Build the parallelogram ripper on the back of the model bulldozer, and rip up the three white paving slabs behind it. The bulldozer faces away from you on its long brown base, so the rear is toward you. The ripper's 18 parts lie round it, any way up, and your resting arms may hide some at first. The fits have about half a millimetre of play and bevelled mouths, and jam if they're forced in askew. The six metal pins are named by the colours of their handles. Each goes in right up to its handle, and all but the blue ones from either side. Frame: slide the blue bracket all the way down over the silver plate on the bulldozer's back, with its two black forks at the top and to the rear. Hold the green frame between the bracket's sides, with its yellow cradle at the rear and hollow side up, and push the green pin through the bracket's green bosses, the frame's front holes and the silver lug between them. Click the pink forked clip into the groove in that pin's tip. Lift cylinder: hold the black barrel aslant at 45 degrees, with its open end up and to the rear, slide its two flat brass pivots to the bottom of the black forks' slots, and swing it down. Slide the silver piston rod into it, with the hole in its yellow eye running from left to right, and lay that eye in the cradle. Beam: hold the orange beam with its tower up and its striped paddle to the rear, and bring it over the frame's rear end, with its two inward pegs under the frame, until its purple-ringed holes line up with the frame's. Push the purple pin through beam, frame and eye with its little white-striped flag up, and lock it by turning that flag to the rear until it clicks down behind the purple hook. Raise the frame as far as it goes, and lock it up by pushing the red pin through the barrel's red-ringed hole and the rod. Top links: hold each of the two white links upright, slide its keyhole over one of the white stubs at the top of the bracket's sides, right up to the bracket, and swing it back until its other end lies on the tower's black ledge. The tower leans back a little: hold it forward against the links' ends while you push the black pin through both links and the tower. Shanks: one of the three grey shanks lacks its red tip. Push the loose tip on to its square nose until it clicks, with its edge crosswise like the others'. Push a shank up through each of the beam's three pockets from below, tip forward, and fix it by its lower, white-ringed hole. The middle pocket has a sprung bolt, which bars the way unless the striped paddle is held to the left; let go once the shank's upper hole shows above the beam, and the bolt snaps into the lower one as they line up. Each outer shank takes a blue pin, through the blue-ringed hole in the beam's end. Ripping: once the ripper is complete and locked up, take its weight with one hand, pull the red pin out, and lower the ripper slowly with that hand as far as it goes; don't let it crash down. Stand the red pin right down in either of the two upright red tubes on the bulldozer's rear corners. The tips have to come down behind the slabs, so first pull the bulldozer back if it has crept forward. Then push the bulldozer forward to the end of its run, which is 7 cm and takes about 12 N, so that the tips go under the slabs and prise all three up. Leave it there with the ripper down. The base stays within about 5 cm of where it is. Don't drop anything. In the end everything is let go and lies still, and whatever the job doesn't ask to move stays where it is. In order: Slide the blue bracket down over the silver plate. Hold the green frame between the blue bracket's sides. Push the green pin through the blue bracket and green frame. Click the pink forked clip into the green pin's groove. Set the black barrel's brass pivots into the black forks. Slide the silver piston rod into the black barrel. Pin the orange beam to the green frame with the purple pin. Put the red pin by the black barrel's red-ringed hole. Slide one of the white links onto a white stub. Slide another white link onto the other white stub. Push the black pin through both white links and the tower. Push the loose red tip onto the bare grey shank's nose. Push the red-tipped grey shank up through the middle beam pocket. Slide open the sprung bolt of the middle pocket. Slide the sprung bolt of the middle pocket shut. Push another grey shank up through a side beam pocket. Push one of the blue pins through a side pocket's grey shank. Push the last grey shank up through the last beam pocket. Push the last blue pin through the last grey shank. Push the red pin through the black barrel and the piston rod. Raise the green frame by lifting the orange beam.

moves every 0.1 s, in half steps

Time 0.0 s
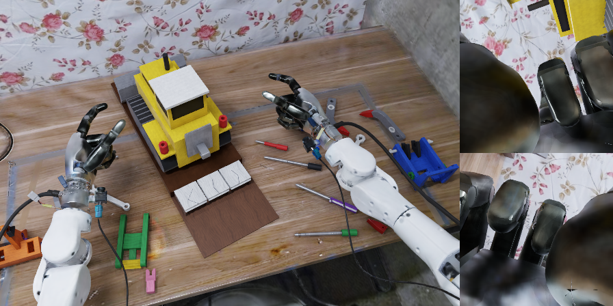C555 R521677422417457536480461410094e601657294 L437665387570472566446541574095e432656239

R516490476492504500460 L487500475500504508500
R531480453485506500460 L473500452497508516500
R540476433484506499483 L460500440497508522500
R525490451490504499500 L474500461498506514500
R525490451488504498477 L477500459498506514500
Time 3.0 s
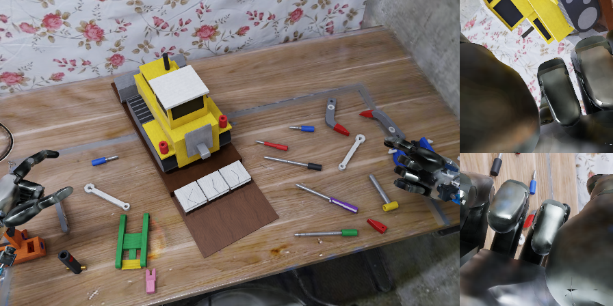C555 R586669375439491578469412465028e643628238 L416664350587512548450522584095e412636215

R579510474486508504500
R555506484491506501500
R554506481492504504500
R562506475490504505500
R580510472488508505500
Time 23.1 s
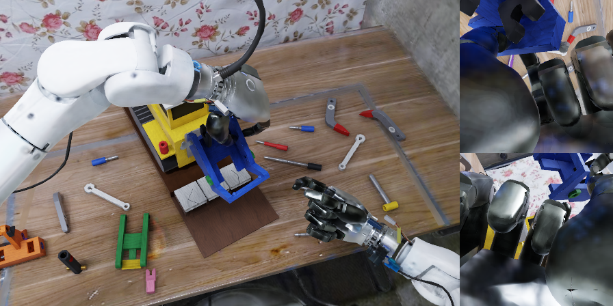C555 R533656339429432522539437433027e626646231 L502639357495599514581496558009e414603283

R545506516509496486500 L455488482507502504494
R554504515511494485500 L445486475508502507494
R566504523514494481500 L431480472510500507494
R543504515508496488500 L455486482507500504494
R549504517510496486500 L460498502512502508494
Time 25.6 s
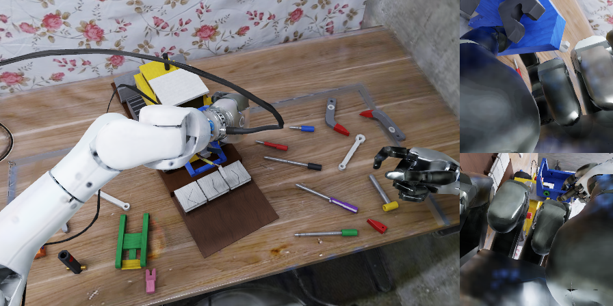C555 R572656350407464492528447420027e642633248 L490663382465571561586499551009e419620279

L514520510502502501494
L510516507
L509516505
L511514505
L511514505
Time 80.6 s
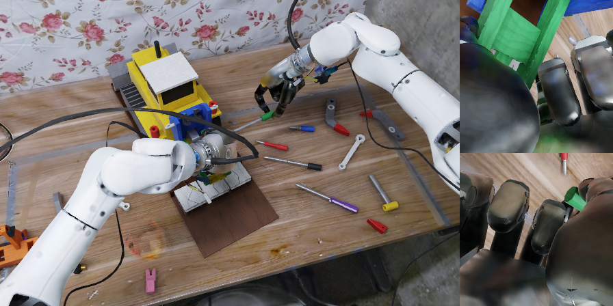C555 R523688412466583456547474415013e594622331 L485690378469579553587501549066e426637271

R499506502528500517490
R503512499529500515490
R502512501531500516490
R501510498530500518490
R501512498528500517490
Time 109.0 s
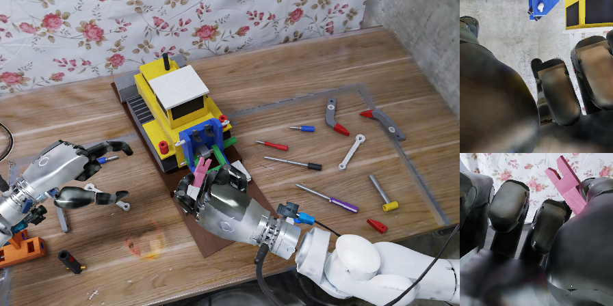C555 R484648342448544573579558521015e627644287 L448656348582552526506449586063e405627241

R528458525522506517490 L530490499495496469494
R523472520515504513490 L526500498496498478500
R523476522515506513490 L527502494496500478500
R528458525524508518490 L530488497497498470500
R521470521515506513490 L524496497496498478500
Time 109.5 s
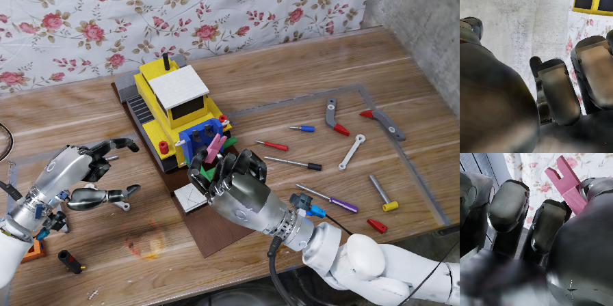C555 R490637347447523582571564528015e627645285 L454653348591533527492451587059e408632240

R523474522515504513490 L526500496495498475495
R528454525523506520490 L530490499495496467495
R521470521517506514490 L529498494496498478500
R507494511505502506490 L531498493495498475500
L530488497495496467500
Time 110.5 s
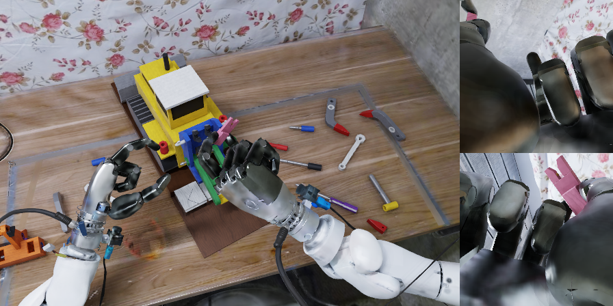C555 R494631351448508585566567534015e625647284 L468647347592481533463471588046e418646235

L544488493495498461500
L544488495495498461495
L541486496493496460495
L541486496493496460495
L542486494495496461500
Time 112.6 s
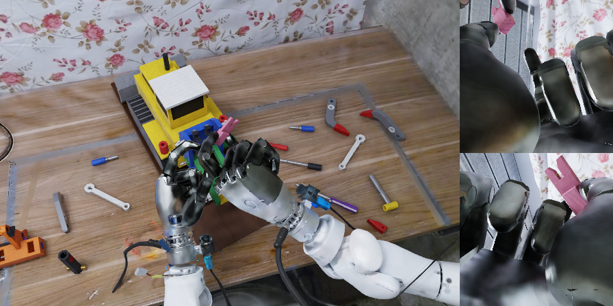C555 R494631351448508585566567534015e625647284 L488639347559432542449509586032e445663231

L524478518
L516478515
L517478514
L517474514
L517472514
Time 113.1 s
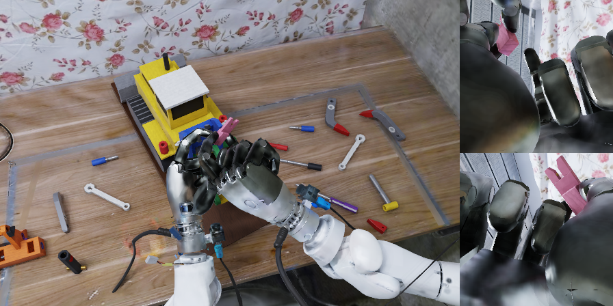C555 R494631351448508585566567534015e625647284 L493635350560432542449508586032e447663233

L508478507502500501487
L497484501502500501487
L494492500502500501492
L496496501
hold
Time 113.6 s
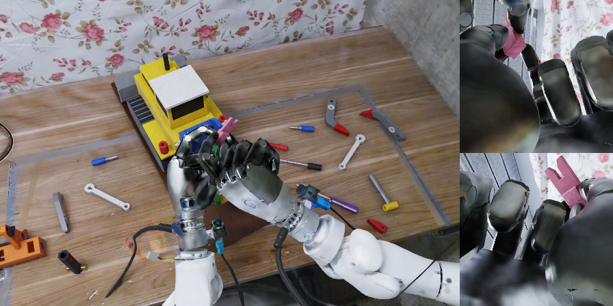C555 R494631351448508585566567534015e625647284 L493632351560432542449507586016e446663233

hold
hold
hold
L499500502500500500485
L499500502500500500485
L500500500500500500493
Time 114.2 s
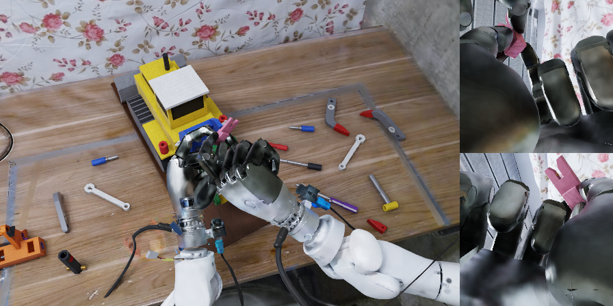C555 R494631351448508585566567534015e625647284 L493632351560432541449507586010e446663234

L500500500500500500493
L500500500500500500493
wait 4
R500500500500500500514
R500502500500500500509
R502500501500500500522
R503498503500500500516
R503498503500500500509
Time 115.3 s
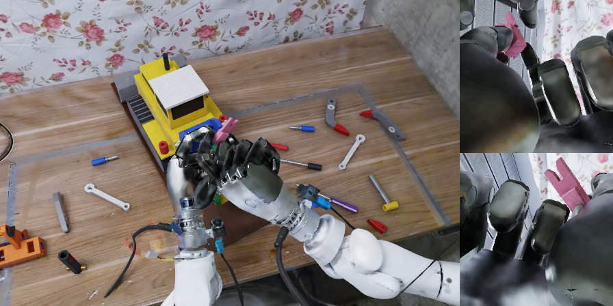C555 R494631351448508585566567533034e626646284 L493632351560432541449507586010e446663234

hold
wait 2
R516496476
R531494453
R542500486490504499500
R547506531482510499500
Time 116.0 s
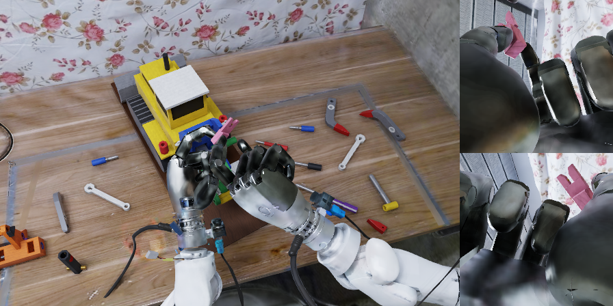C555 R501630349450512586566569529034e631642282 L493632351560432541449507586010e446663234

R542502546486510498500
R541502544488508498500
R548506548486508498500
R554506556484508499500
R535502536492506500500
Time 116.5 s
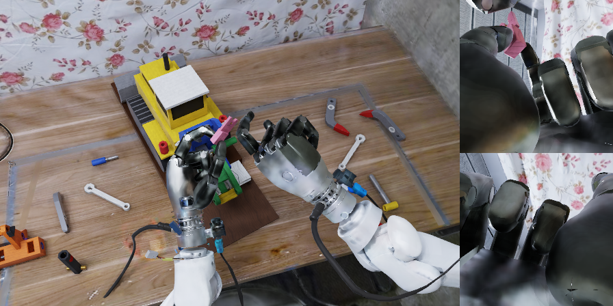C555 R512631361456524587568572515034e637632284 L493632351560432541449507586010e446663234

R538500526492504500500
R553508531485504500500
R563506534485504500500
R542504519492502500500e521460492
R545504512492502498500e520452489
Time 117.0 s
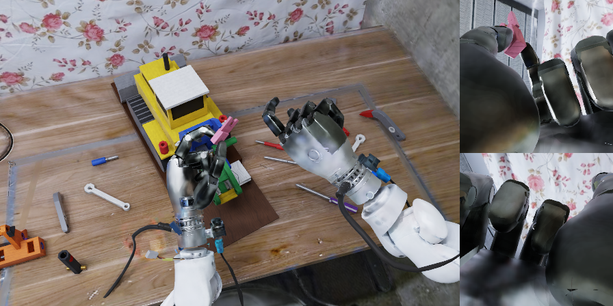C555 R524632369459532585567574505034e642620286 L493632351560432541449507586010e446663234

R561512513487502500500
R570512511485502500500
R545512503490500497500
R552516495490500499500
R569518492485502500500e532500390
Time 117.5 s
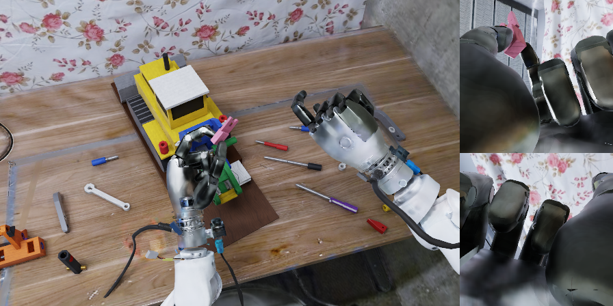C555 R536631371458538583566575499034e647607280 L493632351560432541449507586010e446663234

R588520494484504499500e537518354
R582516498485506500500e526518376
R579506495489506501500
R570496484489502501500
R581496481487502500500
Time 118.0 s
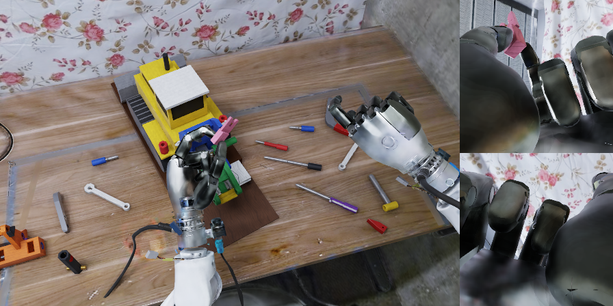C555 R553632369458546578565575490034e652608255 L493632351560432541449507586010e446663234

R559500487492502500500
R556496482494502500500
R558490470492498500500
R571486465490500499500
R553492477492502498500
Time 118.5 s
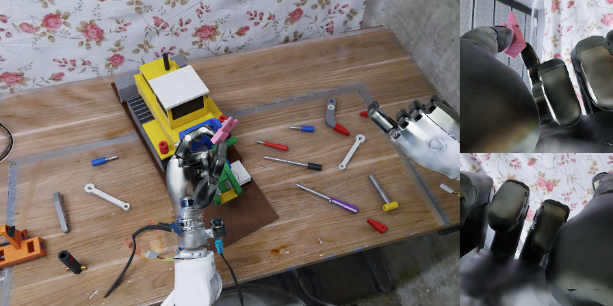C555 R566630363457551575565575486034e653601238 L493632351560432541449507586010e446663234

R526500489
R506504495e497504489
Re498508493
hold
hold
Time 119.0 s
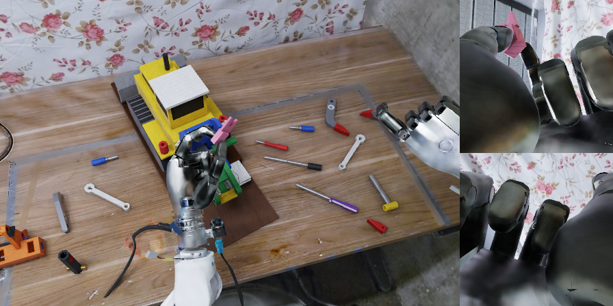C555 R568630362458552575565574485034e652600235 L493632351560432541449507586010e446663234

hold
L505490478509506511493
L509480457520512525493
L507476450524512530493
L503476455523510528493
L501486475513506519493
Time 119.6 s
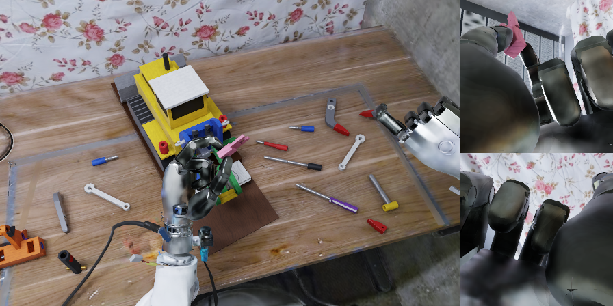C555 R568630362458552574565574485034e652600235 L496628341576440525458485589010e438660233

L500488479513506519493
L504486474514508521493
L499486477515506519493
L497488482515506519493
L498492485515506519493
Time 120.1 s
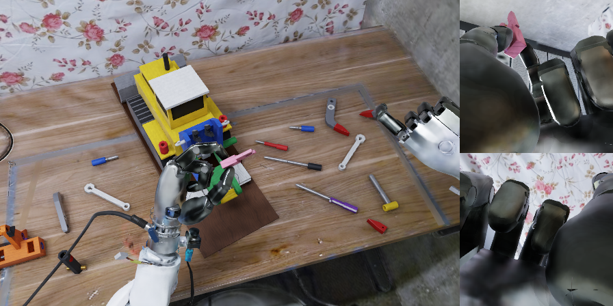C555 R568630362458552574565574485034e652600235 L497625334586451513468468589010e432656235

L495494490512504521493
L495496494508502515493
L495494494513504519493
L499496489518508529493
L490498497521508534493
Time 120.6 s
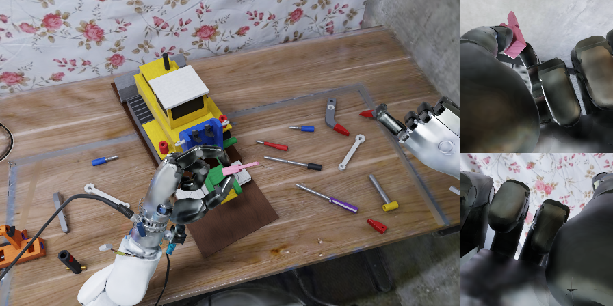C555 R568630362458552574565574485034e652600235 L498625331595467503481452586010e426652238

L487498502523506534493
L490498505514504521493
L491496508504500508493
L496500505
hold
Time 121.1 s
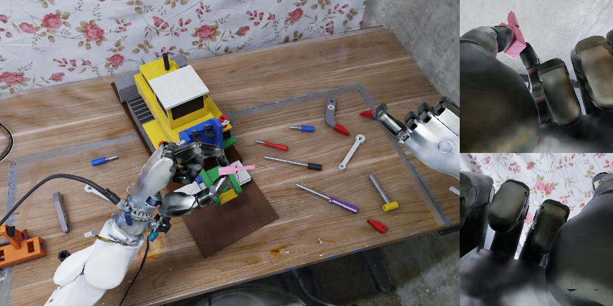C555 R568630362458552574565574485034e652600235 L497625331598479498490444582010e422648243

L497504503509502513493
L492506504516506528493
L486504510521506534493
L483504514523504534493
L485506514521504534493
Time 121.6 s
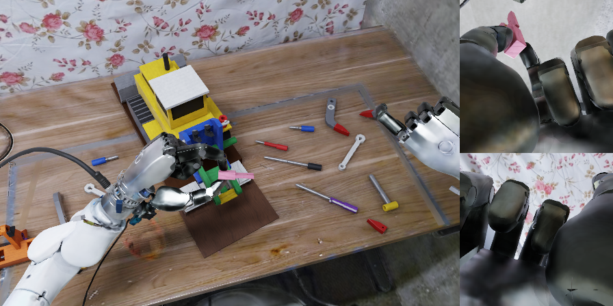C555 R568630362458552574565574485034e652600235 L496628331600504491509433573010e419643250

L484504518521504534493
L484504518520502536493
L485504516520502536493
L485504514520502536493
L485504514521502534493
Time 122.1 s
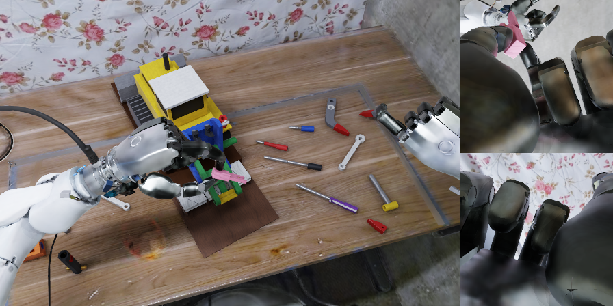C555 R568630362458552574565574485034e652600235 L493631333593536491534428561010e414634257

L485502516523500534493
L485502516522500536493e471452512
L487500515520498536493e469448505
L488500513521498534493
L491506510520498536493
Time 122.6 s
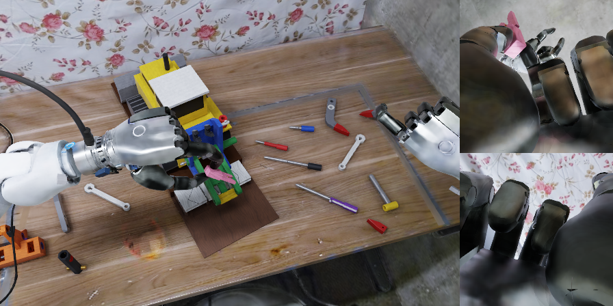C555 R568630362458552574565574485034e652600235 L491634336577564500556433549010e408625259

L490504512520498536493
L490502512521496534493
L490502512521496534493e471452485
L491504510521494534493e472450483
L491506510520494536493
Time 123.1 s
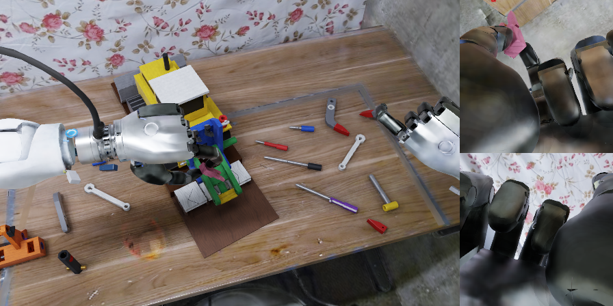C555 R568630362458552574565574485034e652600235 L488637339554583515573445541010e403616256

L491514510520494536493
L490514514520494536493
L491516516521494534493
L492520520521494534493
L491526522519492533493
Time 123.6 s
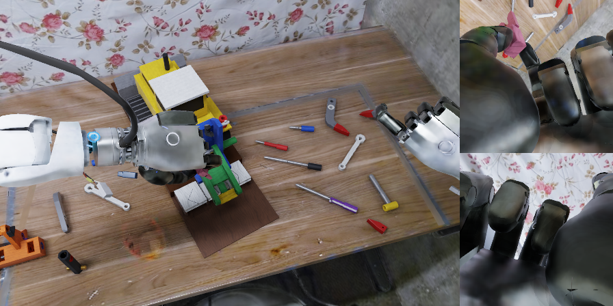C555 R568630362458552574565574485034e652600235 L485644343524591532585464539010e401612253

L490532524520492531493
L489542530522492532493
L489552534520492531493
L496554534517492526493
L498558533516492524493
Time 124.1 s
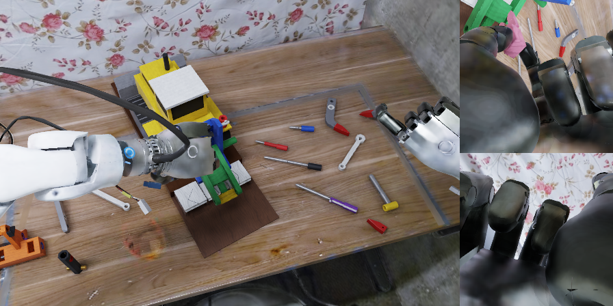C555 R568630362458552574565574485034e652600235 L481656353495587549589482541010e402615254

L497552529513492519493
L500554527512494516493
L496558532512492516493
L497558530510492516493
L503540518507496511493
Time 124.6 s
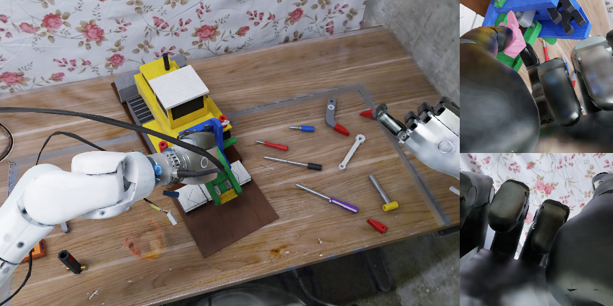C555 R568630362458552574565574485034e652600235 L478669361478579557588491546010e406623255

L504532514506498508493
L499530516506496508493
L499530516506496508493
L498526514505496506493
L499520510503498505493
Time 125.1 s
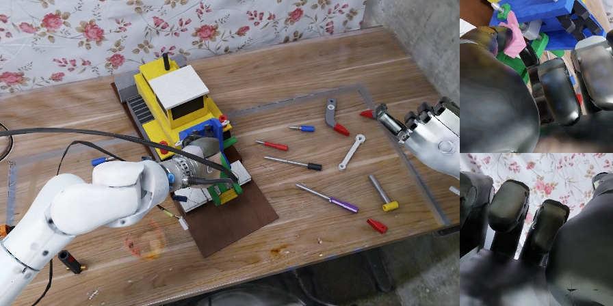C555 R568630362458552574565574485034e652600235 L478675365471574561588495548010e408627256

L500516508503498505493
L499514510
L500514508501498503493
L499514510503496503493
L500514508
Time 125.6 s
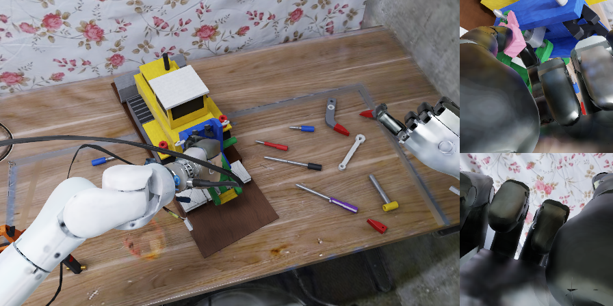C555 R568630362458552574565574485034e652600235 L477679367467571562587497550010e410629257

L501510503
hold
hold
hold
L502502507497500501493
L501504511494498500493
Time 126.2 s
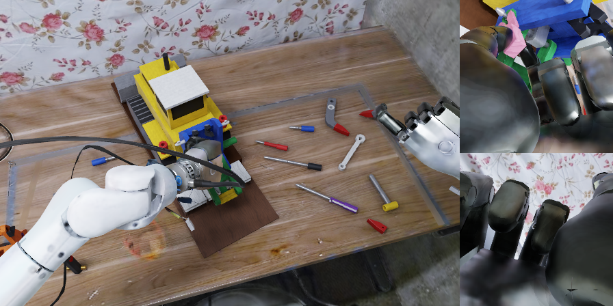C555 R568630362458552574565574485034e652600235 L477680367466572561587498550010e411629258

L500500508
L500496506
hold
hold
hold
L500496500
L500496500
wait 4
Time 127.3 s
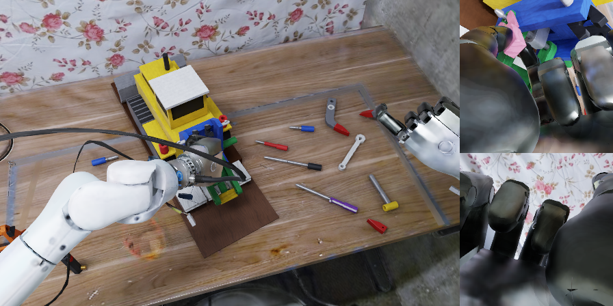C555 R568630362458552574565574485035e652600235 L477680368466573559586499551010e411629259

L497500503
L496506507
L495508509
L495510509
L494512506
L494512505
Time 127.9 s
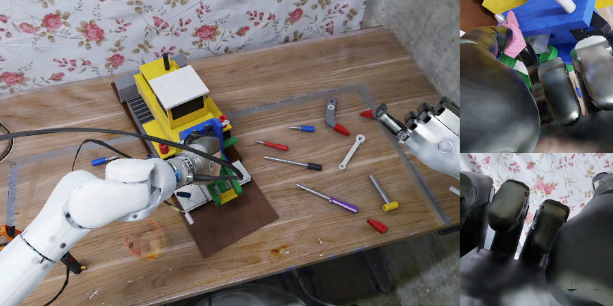C555 R568630362458552574565574485035e652600235 L476681370466573560586499550010e411629260

L494510506
L492510506
L491510508
L491510508
L492508506
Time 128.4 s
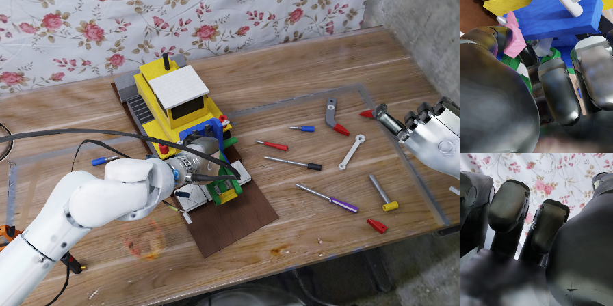C555 R568630362458552574565574485035e652600235 L476683371467573560587499550010e412629260

L492506504
L497504503
L497502501
L497502501
L496502501
L497502501
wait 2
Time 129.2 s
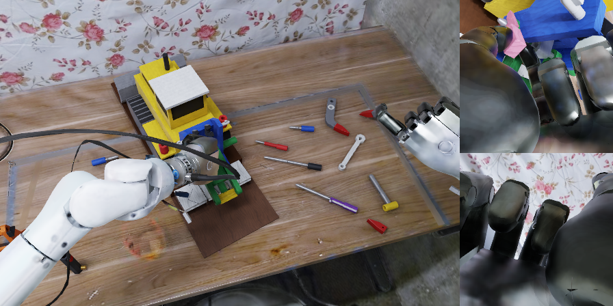C555 R568630362458552574565574485035e652600235 L475683371466573560586499550010e412629260

hold
hold
hold
L497500501499500502514
L500498500500500500508
L497496501500500500512
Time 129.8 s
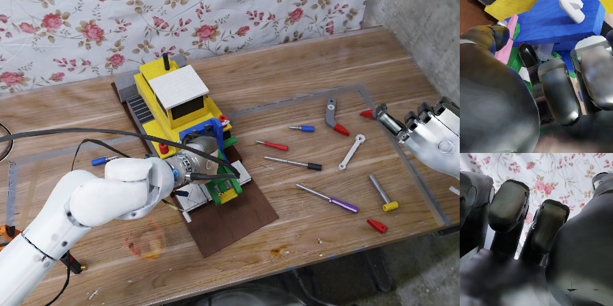C555 R568630362458552574565574485035e652600235 L475683371466573560586499551016e412629260

L500496500500502500508
L500496500500502500513
L500496500498502499510
L500496500498500499505
hold
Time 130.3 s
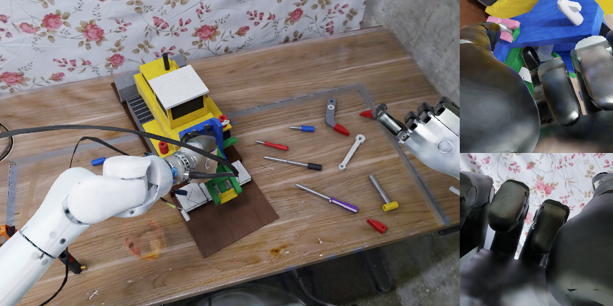C555 R568630362458552574565574485035e652600235 L474683371466573559586500550028e412629261

hold
hold
hold
hold
hold
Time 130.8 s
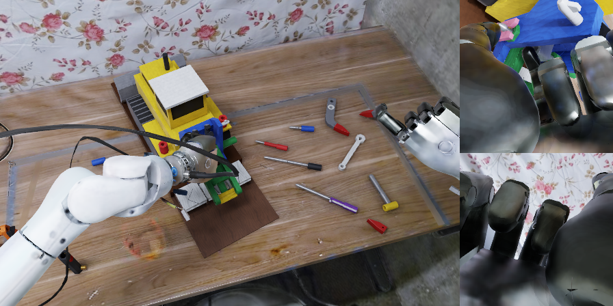C555 R568630362458552574565574485035e652600235 L474683371466573559586500551028e411629260

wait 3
L510480482
L518462464
L514466440499500497500
L504482426495496494500
L497490422494494494500
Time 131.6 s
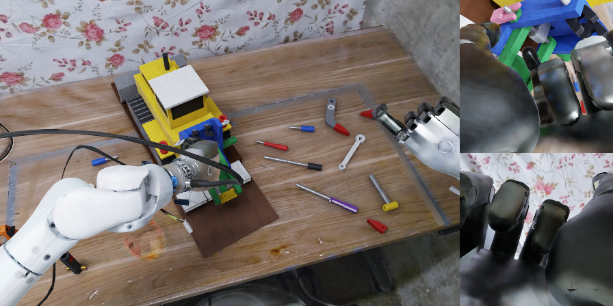C555 R568630362458552574565574485035e652600235 L476675360466575557585498553028e408626254

L480492429492494493500
L462494434492492493500
L450496439492490493500
L471500458494494494500
L461504471495496494500
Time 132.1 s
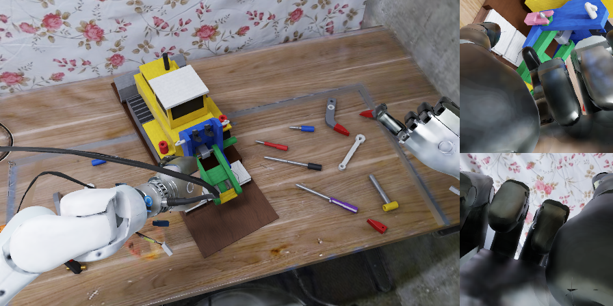C555 R568630362458552574565574485035e652600235 L468673348468580551581495558028e401619241

L444502472494494492500
L423504470492490493500
L446504479493492496500e493476462
L445506481495494496500e497478463
L441506475494494492500
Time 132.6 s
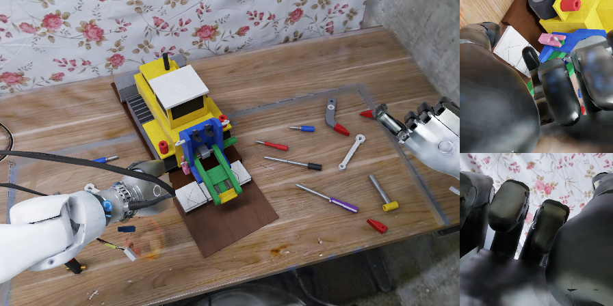C555 R568630362458552574565574485035e652600235 L455671343471584546578493563028e398610230

L422506474492490491500
L443508480493492496500
L443508480495494496500e503474471
L440504477496494492500e507494463
L422508476494490492500
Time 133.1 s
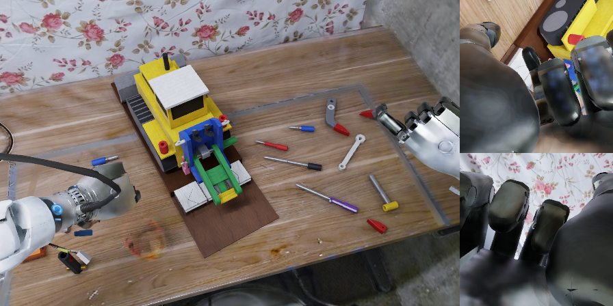C555 R568630362458552574565574485035e652600235 L439670340473586542573490568029e398602222

L448512478494494494500
L450512493494494494500e505530489
L442508505495494490500e504548501
L433500519499490489500
L453496517500494492500
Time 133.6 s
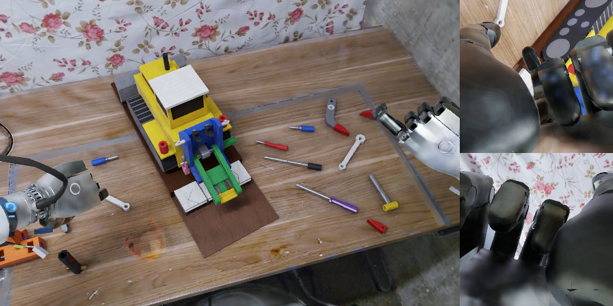C555 R568630362458552574565574485035e652600235 L425671341476589538568487572029e399607221

L469502520499496496500e504542520
L478504525499498496500e507556531
L484498531500498494500
L485496527
L487500521499498497500e506530527
